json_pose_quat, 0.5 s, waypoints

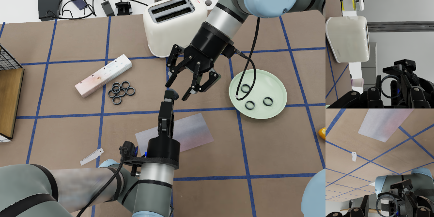R 492 -33 253, -56 57 -60, -72 -70 0, 54. L 472 -12 253, 99 -13 0, 0 0 100, 31. Camera 181 -21 813, 42 4 -90, -3 -100 -6
{"right": {"position": [0.492, -0.033, 0.253], "rotation": [0.174, -0.824, 0.348, 0.411], "gripper": 0.054}, "left": {"position": [0.472, -0.012, 0.253], "rotation": [0.532, 0.532, 0.466, 0.465], "gripper": 0.031}}

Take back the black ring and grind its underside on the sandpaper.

{"right": {"position": [0.491, -0.031, 0.253], "rotation": [0.174, -0.823, 0.348, 0.414], "gripper": 0.000}, "left": {"position": [0.471, -0.012, 0.253], "gripper": 0.000}}
